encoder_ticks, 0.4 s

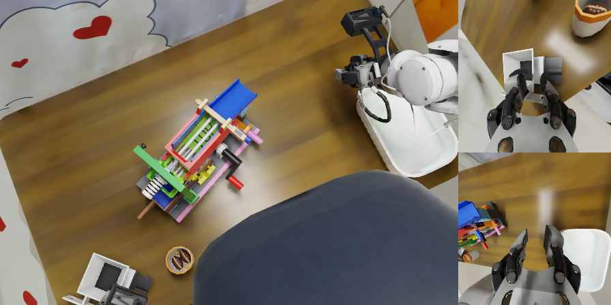R joints 72 -28 -97 -119 41 17 9, 406 -347 180, 52 16 -84, -5 -97 -22, 33. L joints 43 -6 34 -129 68 46 -7, 185 281 60, 66 -21 -72, -65 -64 -41, 25. Camera 179 25 1030, 20 -9 -98, -42 -91 0
2867,1732,947,689,2515,2238,2150,33,2535,1978,2438,579,2823,2574,1963,25

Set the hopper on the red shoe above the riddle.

2867,1732,947,689,2515,2238,2150,33,2528,1945,2425,604,2788,2573,1968,24
